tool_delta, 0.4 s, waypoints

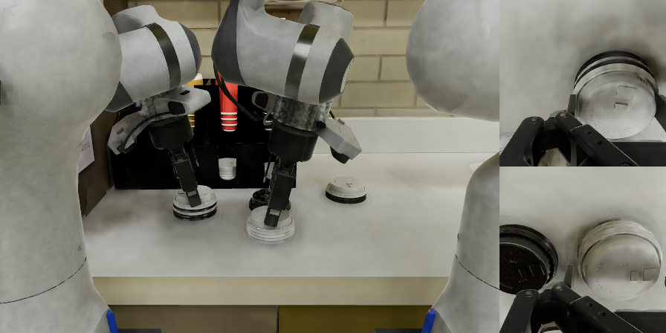R 35 317 641, -24 97 3, -10 0 -99, 87. L -113 317 723, 23 97 6, -25 0 97, 75. Camera 352, 0 34 94, 100 1 0

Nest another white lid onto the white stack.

R498499501500500500501 L497505501500500500460
